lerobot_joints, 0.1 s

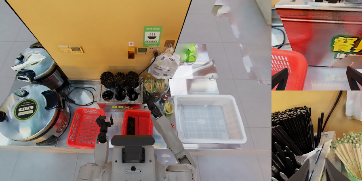R joints -2 -25 24 113 -43 -16 -17, 609 -85 278, 93 34 -13, 30 -91 -28, 23. L joints -32 3 3 -126 4 27 0, 438 251 164, 92 2 -38, 2 -100 1, 89. Camera 62 -15 1444, 44 0 -90, -1 -100 -1
{"right_j1.pos": -2.4, "right_j2.pos": -25.3, "right_j3.pos": 24.2, "right_j4.pos": 113.2, "right_j5.pos": -43.1, "right_j6.pos": -16.5, "right_j7.pos": -17.5, "right_grip.pos": 26, "left_j1.pos": -31.6, "left_j2.pos": 3.0, "left_j3.pos": 3.1, "left_j4.pos": -125.7, "left_j5.pos": 4.2, "left_j6.pos": 26.6, "left_j7.pos": -0.2, "left_grip.pos": 99}

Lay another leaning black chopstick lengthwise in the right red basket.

{"right_j1.pos": -6.4, "right_j2.pos": -23.8, "right_j3.pos": 24.7, "right_j4.pos": 110.7, "right_j5.pos": -42.8, "right_j6.pos": -16.3, "right_j7.pos": -16.9, "right_grip.pos": 27, "left_j1.pos": -31.4, "left_j2.pos": 2.9, "left_j3.pos": 2.8, "left_j4.pos": -125.7, "left_j5.pos": 4.0, "left_j6.pos": 26.8, "left_j7.pos": -0.3, "left_grip.pos": 99}
